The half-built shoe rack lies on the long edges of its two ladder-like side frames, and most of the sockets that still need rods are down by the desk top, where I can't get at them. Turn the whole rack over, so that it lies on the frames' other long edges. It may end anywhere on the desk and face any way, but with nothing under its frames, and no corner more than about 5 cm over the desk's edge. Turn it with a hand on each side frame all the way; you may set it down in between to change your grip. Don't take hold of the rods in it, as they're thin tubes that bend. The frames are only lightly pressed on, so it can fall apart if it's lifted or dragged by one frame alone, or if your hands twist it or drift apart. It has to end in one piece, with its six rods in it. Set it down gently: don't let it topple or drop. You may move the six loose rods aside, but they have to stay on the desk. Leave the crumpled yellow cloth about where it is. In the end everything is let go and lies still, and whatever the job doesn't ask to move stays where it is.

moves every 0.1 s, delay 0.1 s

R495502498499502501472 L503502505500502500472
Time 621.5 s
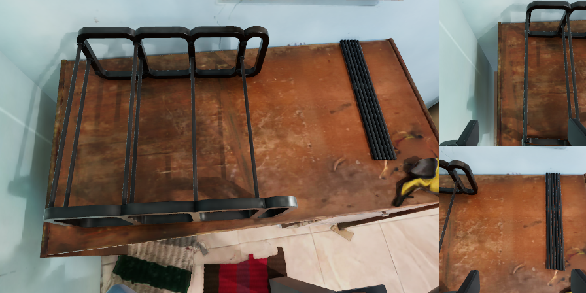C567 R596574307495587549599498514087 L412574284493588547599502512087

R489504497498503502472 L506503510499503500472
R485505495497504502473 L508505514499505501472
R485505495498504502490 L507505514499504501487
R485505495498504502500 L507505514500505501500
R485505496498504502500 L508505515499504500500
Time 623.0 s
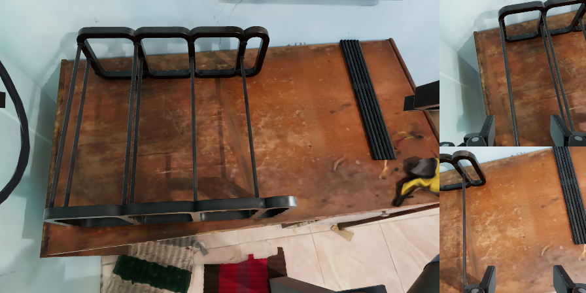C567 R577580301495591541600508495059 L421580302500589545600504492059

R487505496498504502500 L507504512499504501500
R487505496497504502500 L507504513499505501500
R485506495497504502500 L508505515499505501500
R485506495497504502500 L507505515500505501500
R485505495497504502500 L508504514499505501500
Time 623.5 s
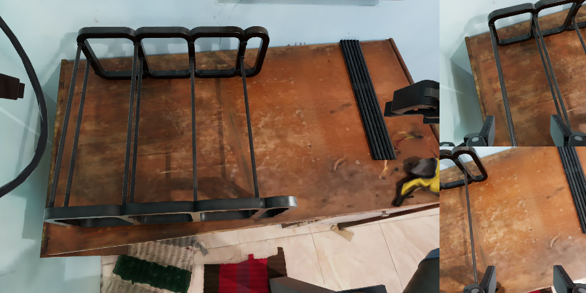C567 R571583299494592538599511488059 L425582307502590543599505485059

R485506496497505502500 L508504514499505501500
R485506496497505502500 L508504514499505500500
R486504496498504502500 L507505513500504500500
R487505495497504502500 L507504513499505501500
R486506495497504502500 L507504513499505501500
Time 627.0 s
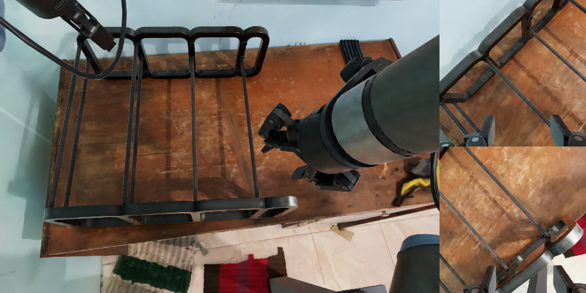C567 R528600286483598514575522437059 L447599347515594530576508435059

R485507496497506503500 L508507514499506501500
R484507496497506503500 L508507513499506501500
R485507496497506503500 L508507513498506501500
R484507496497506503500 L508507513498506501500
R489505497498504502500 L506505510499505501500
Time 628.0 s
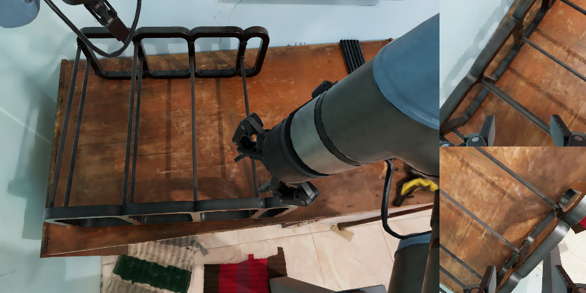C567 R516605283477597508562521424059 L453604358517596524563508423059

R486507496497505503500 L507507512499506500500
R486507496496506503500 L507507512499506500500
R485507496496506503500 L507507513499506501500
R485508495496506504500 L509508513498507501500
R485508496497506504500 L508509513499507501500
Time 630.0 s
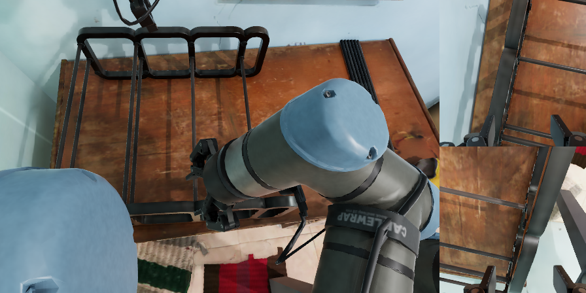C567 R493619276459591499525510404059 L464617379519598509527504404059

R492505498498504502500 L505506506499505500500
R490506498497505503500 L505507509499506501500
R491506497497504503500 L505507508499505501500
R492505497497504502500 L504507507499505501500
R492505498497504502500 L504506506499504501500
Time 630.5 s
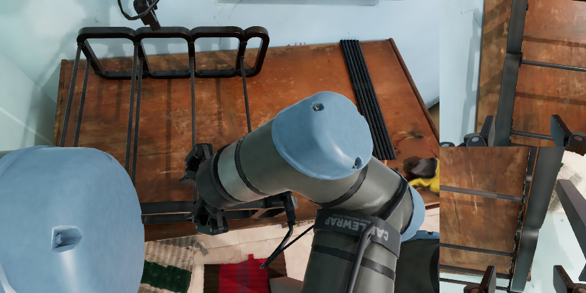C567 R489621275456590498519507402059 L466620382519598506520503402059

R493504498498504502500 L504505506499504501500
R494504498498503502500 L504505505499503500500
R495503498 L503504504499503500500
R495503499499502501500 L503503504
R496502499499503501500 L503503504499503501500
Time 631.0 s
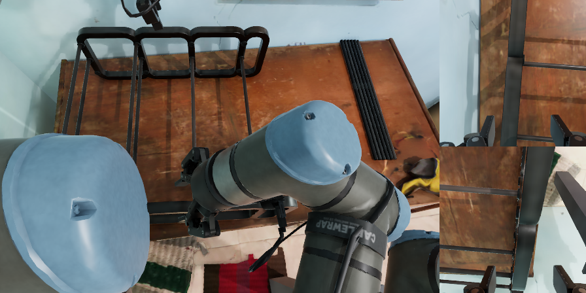C567 R487623274454589497514504401059 L467622385518598504514502401059

R496503500499503501500 L503504503
R496502500499502501500 L502504503500503500500
R496503500499501501500 L502504502500502500500
R497502499499502501500 L502504503
R497502499 L502504503499502500500
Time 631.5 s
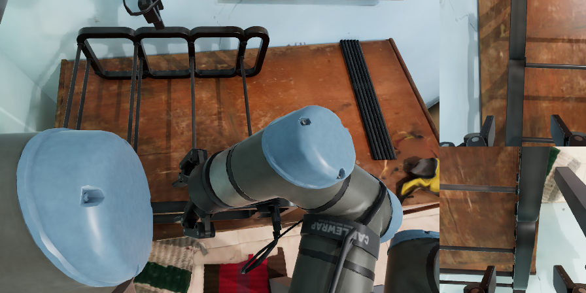C567 R485624274453588498510503401059 L468623386518598503511501401059

R497502499499502501500 L502503502
R497501500 L502502502
R497502499499501501500 L502502502500501501500
R498502500499501501500 L502503502500502501500
R497502499 L502503502
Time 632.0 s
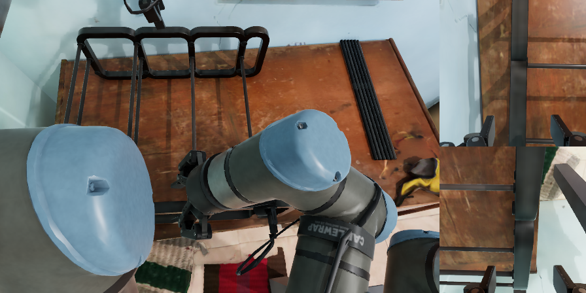C567 R484625273452588498508502400059 L469623387517598502509501400059

R497502499499502501500 L502503502499502500500
R497501500 L502502502
R498501500 L502503502
R498501500499501501500 L502503502500502500500
R498501500 L502503502
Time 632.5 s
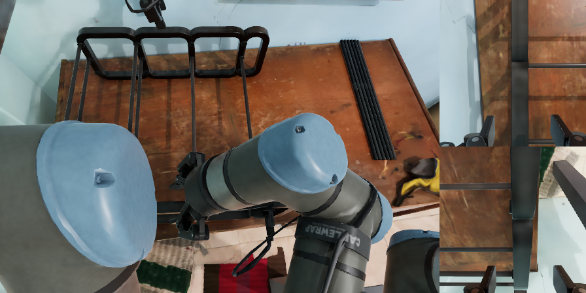C567 R483625273451587497506501400059 L469624388517599501507500400059

R498501500 L501501501
hold
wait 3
R497504500 L502506500
R495508500 L503511500
R494512500 L503514500
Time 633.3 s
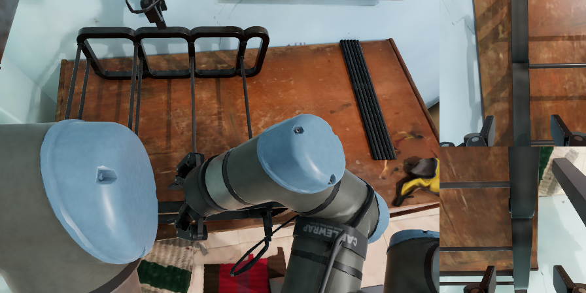C567 R482626273450586497506500400059 L469625388517599501505500400059

R495511500 L502511500
R495510500500500500489 L501510500500500500489
R496508500500500500489 L501509500500500500489
R496509500500500500490 L502510500500500500489
R497508500 L502509500
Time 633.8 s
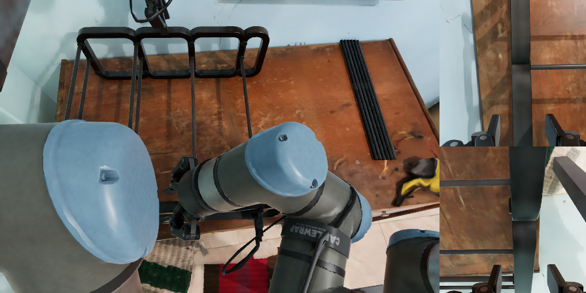C567 R480630273450586497505500400048 L470630388517599501505500400048

R496508499 L502508500
R497506499 L501507500
R498504499 L501505500
R499504500500500500491 L500505500500499500491
R499505500500500500491 L500504500500499500491
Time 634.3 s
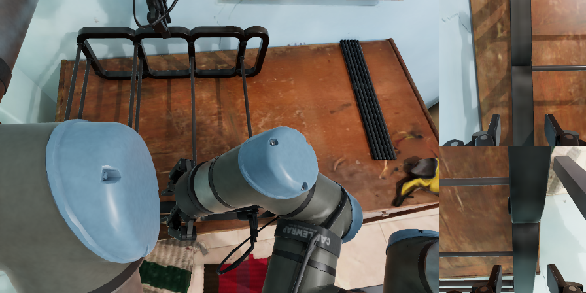C567 R478633273450586497505500400048 L471633388517599501505500400048

R498506500500500499492 L501505500500500500492
R498505500 L501504500
R498504500 L501505500
R499503500 L500505500
R498502500 L500504500
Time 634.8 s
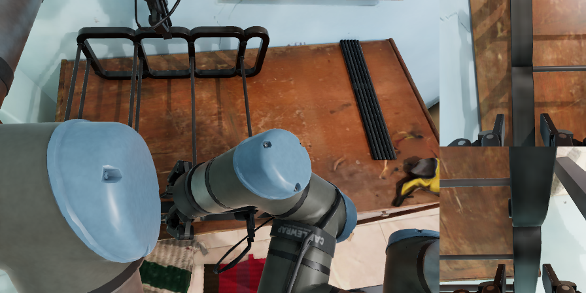C567 R478635273450587497505500400039 L471635388517599501505501400039

R498503499 L501504499
R498502499 L501503499
R499502500501500500495 L501503500499500500495
R500502500501500500495 L500501500500500500495
R499503500 L500502500500500500495
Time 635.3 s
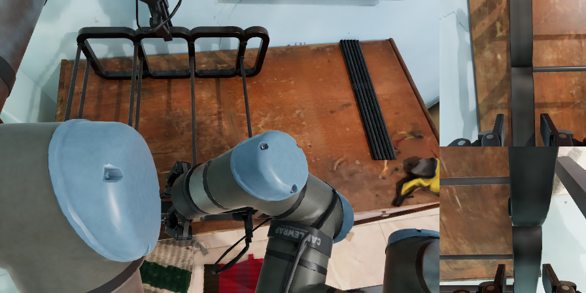C567 R477635273450587498505500400037 L471636388517599501505500400037

R499503499 L500503499
R499504500 L500500501
R499503500 L501501500
R499504500 L501501500
R499503500 L501502500
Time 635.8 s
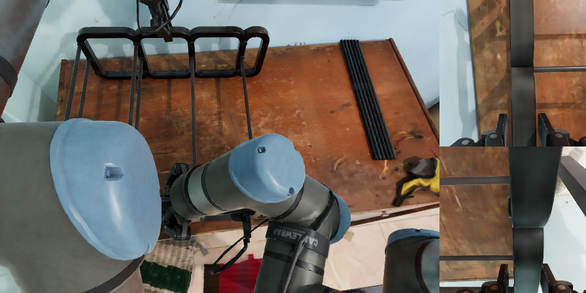C567 R476637273450587498505501400034 L472637388517599501505500400034

R499502500
hold
hold
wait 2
R500501500500500500465 L500500500500500500465
R500501500500500500465 L500500500500500500465
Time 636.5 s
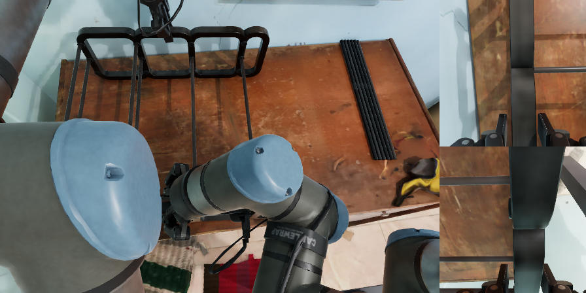C567 R476637273450587498505501400033 L472638388517599501505500400034

R500500500500500500467 L500500500500500500466
R501500500500500500476 L500500499500500500477
R501500500500500500476 L500500499500500500477
R501500500500500500476 L500500499500500500477
hold
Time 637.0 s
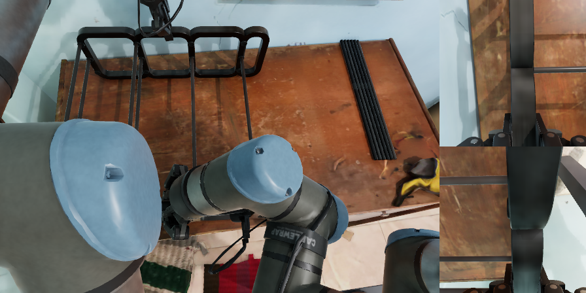C567 R476637273450587498505501400023 L472638388517599502505501400023

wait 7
R500498500 L500498499
R500495500 L500495499
R500492500 L500492499
R500490500 L500490500
R501492500 L499490499500499500490
R502493499 L499491498
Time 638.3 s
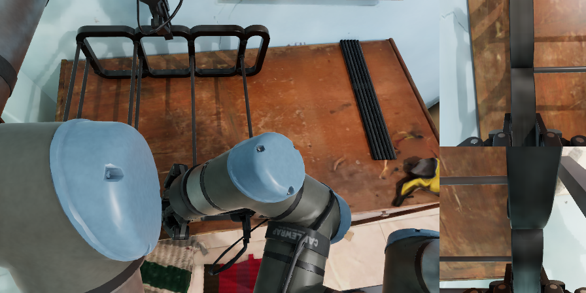C567 R476635273450587498506500400023 L472636388517599501505500400023

R505496497500498500490 L497493496500498500490
R507497495 L496496495500498500490
R510499493500496500490 L495497492500496500490
R512499492500496500490 L494497490501496500490
R514500491500495500490 L493496489501495500490
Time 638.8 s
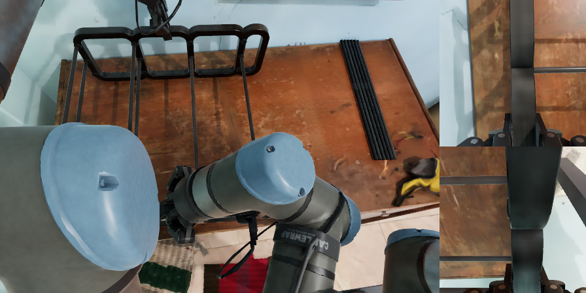C567 R479634271450587496509500400023 L471635386517599501509500400023

R514500491500496500490 L494497489500495500490
R514500492500496500490 L494497490500495500490
R514500493500495500490 L494497490500495500490
R514499493500495500490 L493497490501495500490
R515499493500495500490 L494497490501495500490
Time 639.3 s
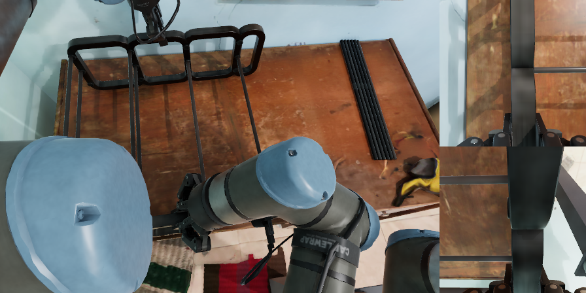C567 R484634267451587492516500401023 L468635381517599502516500401023

R515499493500496500490 L494497489500495500490
R515500494500496500490 L495496490500495500490
R515500494500496500490 L494497490500495500490
R515500495500495500490 L494497490501495500490
R516499495500495500490 L494497489501495500490
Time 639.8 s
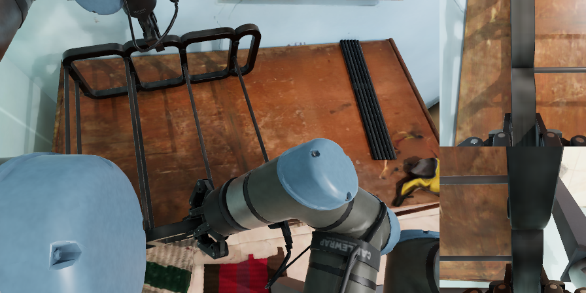C567 R491634264451587489523500403023 L466635376517599504524500403023

R516499495500495500490 L494497490501495500490
R516500496500495500490 L495498489500495500490
R516500497500495500490 L495498490500495500490
R516500497500495500490 L495497490500495500490
R516499497500495500490 L496497490500495500490
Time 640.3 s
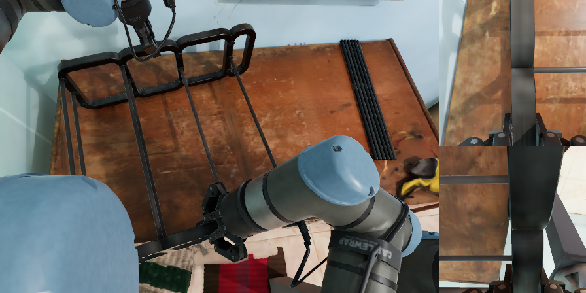C567 R498634261452587485531500405023 L464635372516598505531500405023

R511500498500497500490 L497497493500497500490
R510500499500497500490 L497498494500497500490
R509500499500498500490 L497498494500497500490
R510499499500497500490 L497498494500496500490
R510499499500497500490 L498497494500497500490
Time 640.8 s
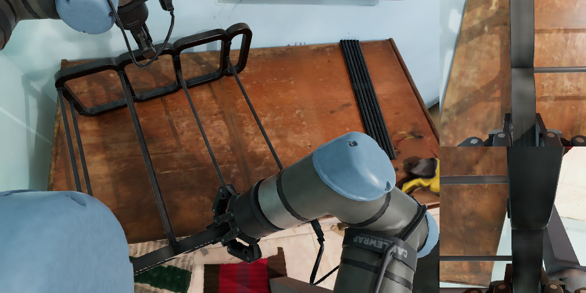C567 R503634260453586482537500407023 L463635368516599506536500407023

R509500500 L498497495501497500490
R509500500500497500490 L498497494
R508500500 L498498495501498500490
R508499500500498500490 L498498496500498500490
R506499500500498500490 L498498496
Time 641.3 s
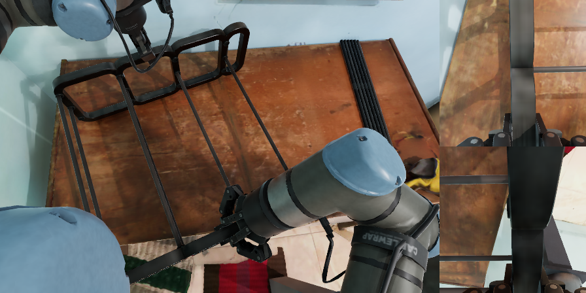C567 R506634260454587480540500408023 L462635366516598507540500408023

R506499500 L498498496500498500490
R505499500 L498498496
R505499501500499500490 L499498498500498500490
R504500501 L499498498
R504500500 L499498498
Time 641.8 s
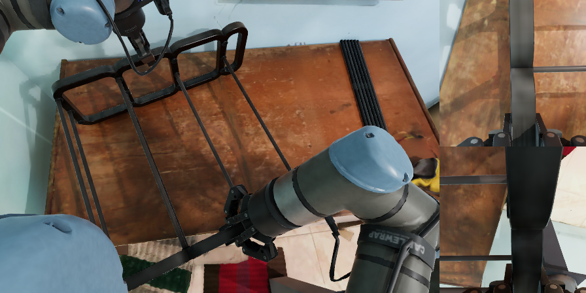C567 R509634260455587479542500409023 L461635365516599507542500409023

R503499500500499500490 L499498498500499500490
R504499500 L499497498
R504500501 L499497498500498500490
R503499500500499501490 L499497498
R503500500 L499498498
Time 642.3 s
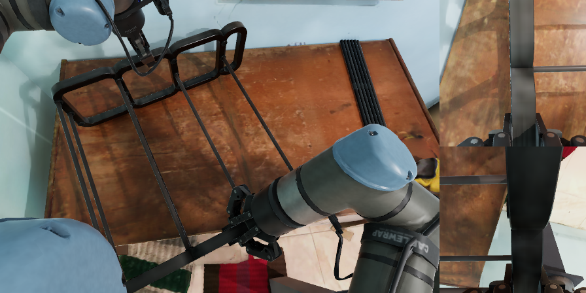C567 R510634260455587478544500410023 L461635364515599507544500410023

R503499500 L499498498
R502499500500499500490 L499498498501499500490
R503499501 L499498498
R503499501 L499498498
R503498501500499500490 L499497499500499500490
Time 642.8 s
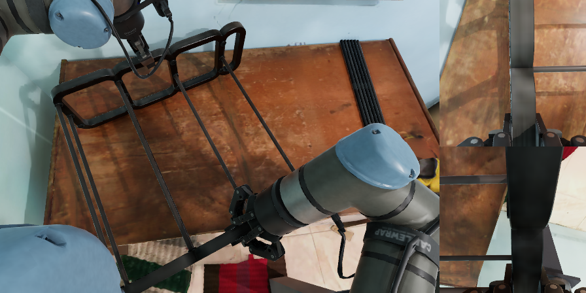C567 R511634260455587477545500411023 L461635363515599508545500411023

R503499501 L499498498
R502499500 L499498499
L499498499
L500497500
L500497500
L500497500
L500498500
L500498500
L500498500
L500498500
R506499501500498500490 L499498497500498500490
R511499501500496500490 L498498494500496500490
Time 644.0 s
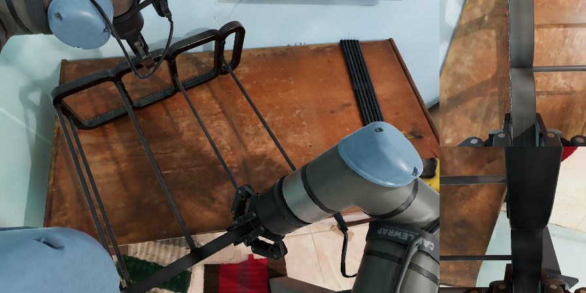C567 R512634260456587477546500411023 L461635363515599507546500411023

R516499502500495500490 L497498491500494500490
R515498502500495500490 L497497492501494500490
R515498502500495501490 L497497492501495500490
R515498502500495501490 L498497492500495500490
R515499503500495501490 L498498492500495500490
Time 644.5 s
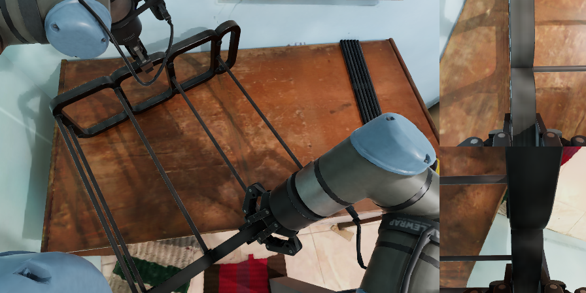C567 R519634260458587474553500415023 L460635359515599509553500415023

R516500503500495500490 L498498492500495500490
R515499504500495500490 L498498493500495500490
R515498504500495500490 L498497493500495500490
R515498505500495500490 L498497493500495500490
R515498505500495500490 L498497493501495500490
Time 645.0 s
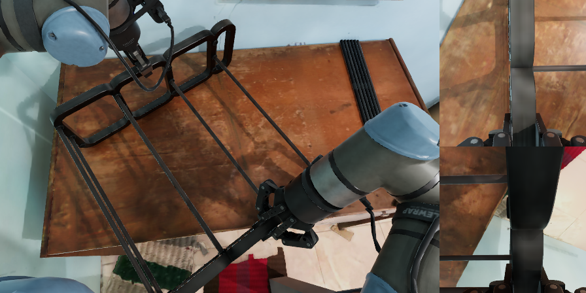C567 R526634262460587470559500420023 L459635356514599509559499419023

R515498505500495500490 L499498493500495500490
R515499506500495500490 L499498493500494500490
R514499506500495501490 L499498493500495500490
R514499506500495501490 L499497494501495500490
R513498506500495501490 L499498494501496500490
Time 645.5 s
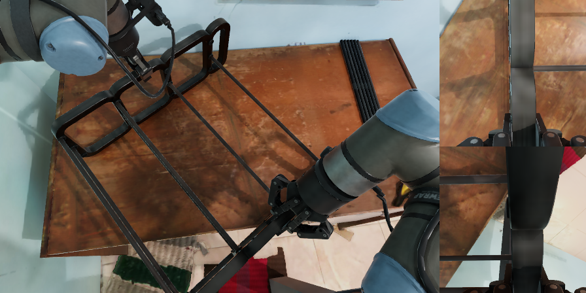C567 R533634264462587467566500425023 L459635353513599510565499424023

R513498507500495500490 L499498494500495500490
R513498507500496500490 L499498494500495500490
R513498507500496500490 L500497494500495500490
R513499507500496500490 L500498495501495500490
R513499508500495500490 L500498495501495500490
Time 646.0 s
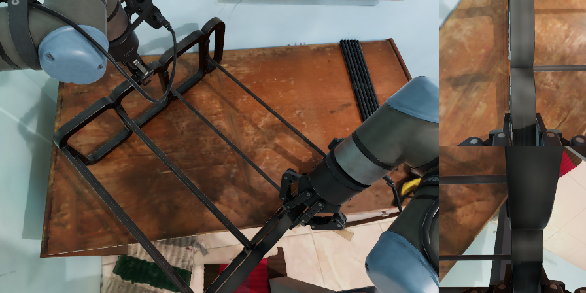C567 R539634267465587465571500429023 L459635350512599511571499429023

R513499508500495500490 L501498495501495500490
R514499509500495501490 L501497495500496500490
R513499509500496501490 L501497495500496500490
R513499509500496500490 L501498495500496500490
R512498509500496500490 L501498495501495500490
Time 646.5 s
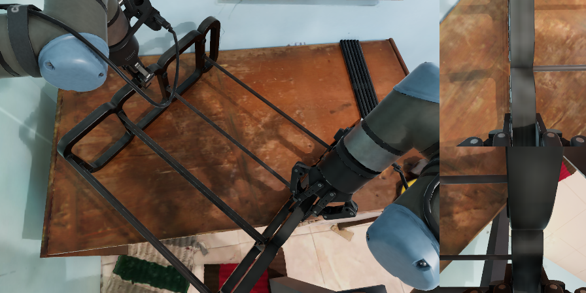C567 R545634271467587462576500435023 L459635347512599512576499435023

R513499509500495500490 L502498496501495500490
R513499510500495500490 L502497496501495500490
R513499510500495500490 L502498496500496500490
R512499510500496500490 L502498496501496500490
R512499509499496501490 L502498496501496500490
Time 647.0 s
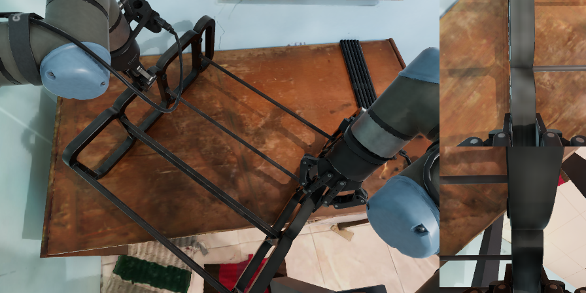C567 R551634275470587460581500441023 L459635345511599513580499440023

R511499510500496500490 L502497496501496500490
R512499510500496500490 L502497496500496500490
R512499510500496500490 L502498496500496500490
R512499510500496500490 L502498496500495500490
R511499511500496500490 L502498496501496500490
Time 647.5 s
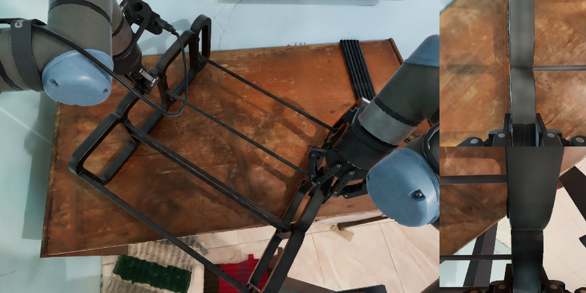C567 R556634279473587458584500446023 L460635343510599513584499446023

R511499511500496500490 L502498497501496500490
R511499511499496501490 L503498497501496500490
R511499511500496500490 L503498497500495500490
R511499511500496500490 L503497497500496500490
R510499511500496500490 L503498497500496500490
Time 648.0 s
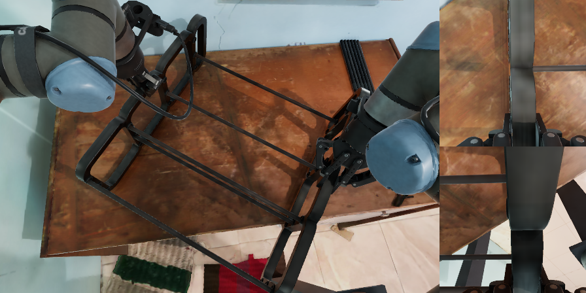C567 R561634284476587456588500452023 L461635342509599514588499452023

R507499508 L502498498
R506499507500497500490 L502498498501497500490
R506499507 L502497499
R507499508500497500490 L502497499501497500490
R506500507 L502498499
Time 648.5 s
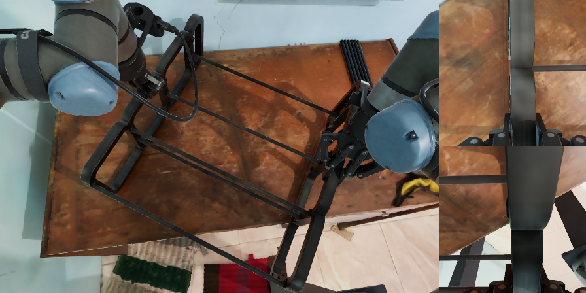C567 R565634288478587455590500456023 L462635341508599514590499456023

R505499507500497500490 L502498499500497500490
R505499506 L502498499
R505499506500498500490 L502497499501498500490
R504499505499499501490 L502498499
R504499505500498501490 L502498499501498500490
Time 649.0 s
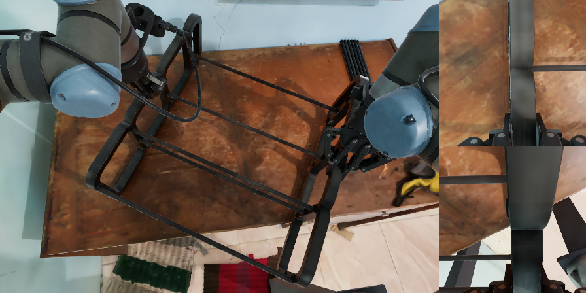C567 R567634291480587454591500459023 L463635340508599515591499459023

R503499504 L502498500
R503499504 L501498500
R502499504500499500490 L501498500500499500490
R502499504 L501498500
R502499503 L501498500
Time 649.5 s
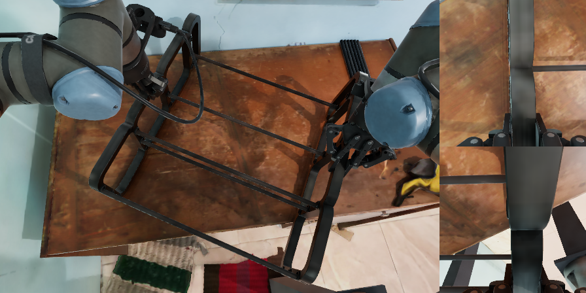C567 R569634293480587454592500461023 L463635340507599515592499461023

R501499502 L501498500
R501499502 L501498500501499500490
R501499502500499500490 L501498500
R502499502
R502499502 L501499500
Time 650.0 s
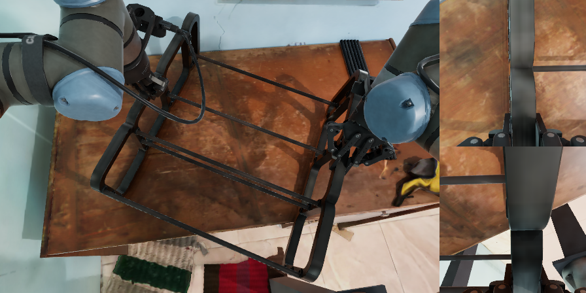C567 R570634294481587454592500462023 L463634339507599515592499462023

R502499502 L501499500
R502499502499499500490 L501499499500499500490
R502499502
R501500502 L501500499
R501500502
